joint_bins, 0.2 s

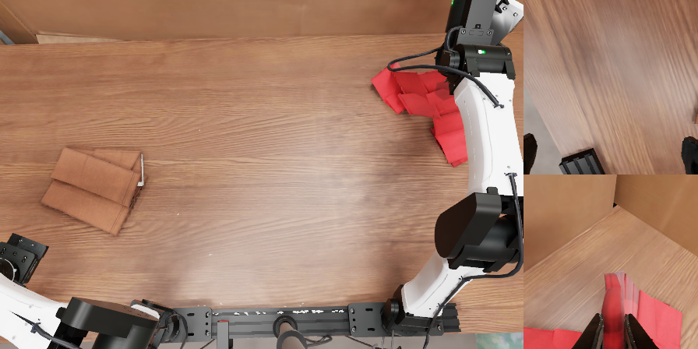R joints -6 111 108 -44 36 25, 503 -408 284, 51 -65 -56, -74 -66 10, 11. L joints 68 78 67 -69 0 -1, 97 489 169, 6 16 -99, 93 -36 0, 90. Camera 35 36 906, 33 0 -94, -2 -100 0

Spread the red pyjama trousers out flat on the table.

117 103 117 139 112 107 0 128 128 128 128 128 128 255
